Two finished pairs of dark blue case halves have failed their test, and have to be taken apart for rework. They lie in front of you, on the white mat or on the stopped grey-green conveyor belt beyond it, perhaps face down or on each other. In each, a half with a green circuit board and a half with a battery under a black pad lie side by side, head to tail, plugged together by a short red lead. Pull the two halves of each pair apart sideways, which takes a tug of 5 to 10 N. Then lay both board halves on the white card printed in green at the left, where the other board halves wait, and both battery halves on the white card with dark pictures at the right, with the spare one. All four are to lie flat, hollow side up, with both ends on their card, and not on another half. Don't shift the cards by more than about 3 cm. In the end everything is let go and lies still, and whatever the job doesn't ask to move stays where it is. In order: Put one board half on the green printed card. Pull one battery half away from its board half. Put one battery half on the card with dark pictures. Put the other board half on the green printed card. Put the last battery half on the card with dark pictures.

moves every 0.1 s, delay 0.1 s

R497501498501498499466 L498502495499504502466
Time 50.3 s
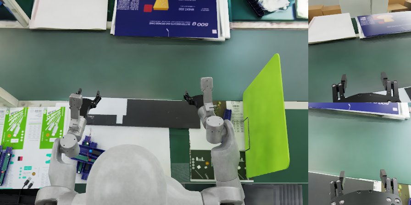C571 R550778360488561579599499517071e578766236 L439779360512531594599500487071e424765219

R495501497502496499466 L495503489497509504466
R489504493504493498476 L488506478494517508476
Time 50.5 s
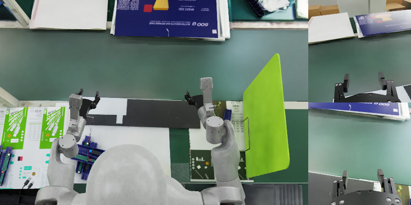C571 R550778360487560579598498518052e579765235 L439780359515532594599502483052e422764218

R485505490506490497494 L483509469492524511494
R482508486505488496500e532480485 L478512463491527514500
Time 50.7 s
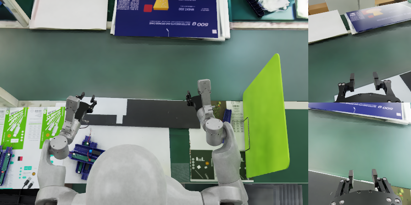C571 R547778359483556581597496523037e583763233 L437781354527537589595505469038e413760216

R482509485506487495500e532479488 L477513462490529515500
R482508486506487495500 L477514461490530515500
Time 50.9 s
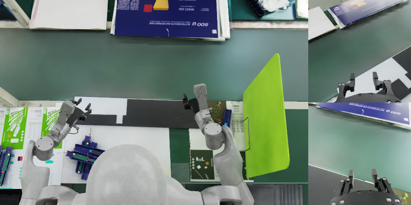C571 R543779357477553582595493531037e589760230 L434783346541545579585511449037e401752215

R481510485506487495500 L476513462490529515500
R482509486506487496500 L476514462490529514500
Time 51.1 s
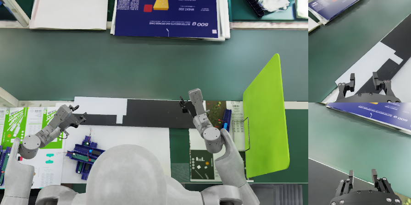C571 R539779354471549582591488539037e594756228 L430786338552555565571515431037e390743217

R482510485506487496500 L477513462490529514500
R482509486506488495500 L476513462490529514500
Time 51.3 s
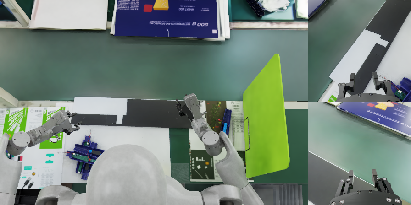C571 R535780352465546582587483547037e597753227 L426788330559564549553516417037e383734220

R481510486506487495500 L477513462490530514500
R481509487506487496500 L476513462490530515500
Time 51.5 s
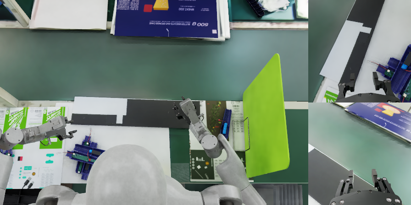C571 R531781349459543581582478553037e600751227 L422791322561573531532514406037e378727224

R483509487506488496500 L477512462490530515500e479450533
R483508487506488496500 L478511464491528513500e482444537
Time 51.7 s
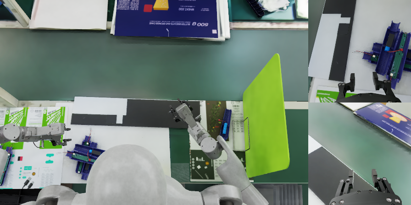C571 R528782347453540579576473559037e602749227 L417793314558580513510509401037e373719230

R483508487506488496500 L478512463490528513500
R488506491504491497500 L484509472492520510500
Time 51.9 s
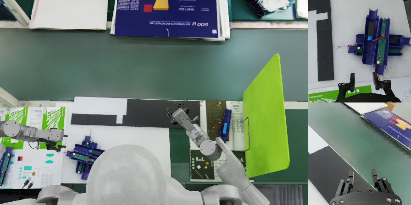C571 R524784344447538576570468564037e603747228 L414795307552585497489503401037e370707238

R492504495502495498500 L485505481494513508500e501459532
R497502498 L494504490497506503500
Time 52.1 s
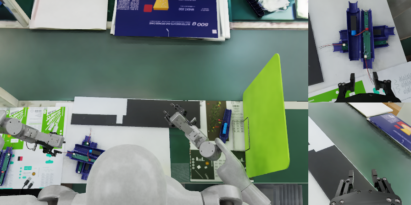C571 R522785343444537574566465567037e604747228 L410797302545588487477498403037e369696246

L497502495
hold
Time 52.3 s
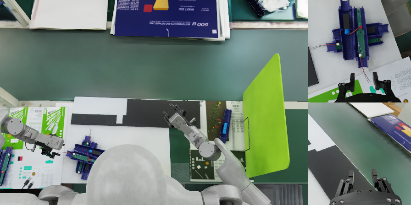C571 R521785343443537574565464567037e604747229 L409797300543589484473495404037e370693248

hold
hold
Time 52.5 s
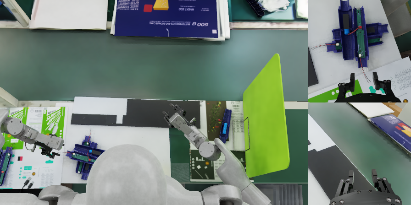C571 R521785343443537574565464567037e604747229 L409797300543589484473495404037e370693248

hold
L502507498501500497500
L504514498501499495500
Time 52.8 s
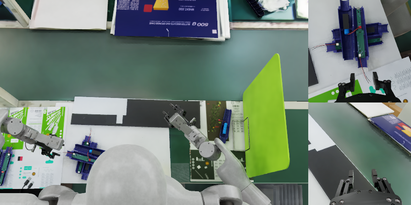C571 R521785342443537574565464567037e604746229 L410798301544589484473496404037e370693249

L507522495500498495500
L508527493500499496500
